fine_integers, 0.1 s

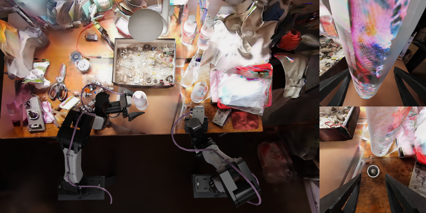R 312 -219 47, 74 0 -67, 0 -100 -1, 51. L 371 36 62, 16 -98 -15, -98 -18 10, 88. Camera 83 -57 1254, 22 0 -97, -2 -100 0
31180,-21905,4670,-28657,70,-12746,5122,37128,3638,6202,14912,-11446,11798,8833

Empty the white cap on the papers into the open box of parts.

32955,-21636,3319,-28398,-83,-13209,5173,37473,4795,7865,14418,-11798,12489,8950
